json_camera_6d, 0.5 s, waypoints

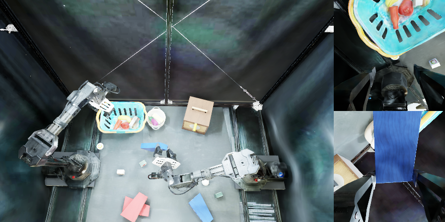R -24 185 1118, -26 -62 74, -76 -34 -56, 53. L -331 14 1099, -3 47 88, 86 46 -22, 62. Camera 1252, 2 -43 -90
{"right": {"position": [-0.024, 0.185, 1.118], "rotation": [-0.594, 0.707, 0.382, -0.759, -0.338, -0.556], "gripper": 0.053}, "left": {"position": [-0.331, 0.014, 1.099], "rotation": [0.511, -0.751, 0.419, 0.859, 0.463, -0.218], "gripper": 0.062}}

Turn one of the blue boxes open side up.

{"right": {"position": [-0.030, 0.154, 1.136], "rotation": [-0.206, 0.758, 0.619, -0.926, 0.054, -0.375], "gripper": 0.042}, "left": {"position": [-0.331, 0.014, 1.100], "rotation": [0.510, -0.750, 0.420, 0.859, 0.463, -0.218], "gripper": 0.062}}
